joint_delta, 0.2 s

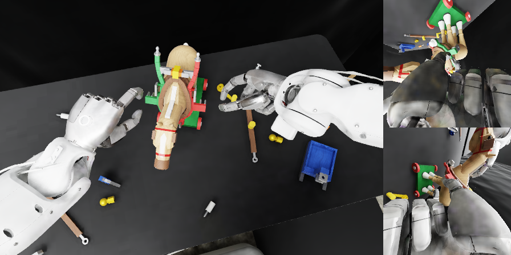R joints 98 -49 -22 96 -29 -12 -26, 501 -92 182, -3 76 -65, -80 37 47, 27, tips -40 -83 194, -37 -115 194, -18 -80 94, 2 -81 88, 23 -81 82. L joints 86 -51 -21 88 -108 -43 -6, 529 106 203, 50 -55 -67, 67 -24 70, 26, tips -40 82 194, -39 116 194, -17 77 97, 3 78 91, 24 78 85. Camera 265 36 727, 33 -7 -94, -21 -98 0

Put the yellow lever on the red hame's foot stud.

R456496532475607482500502t500500500i500500500 L500500500500500500500503t500501500i500500500l500500500
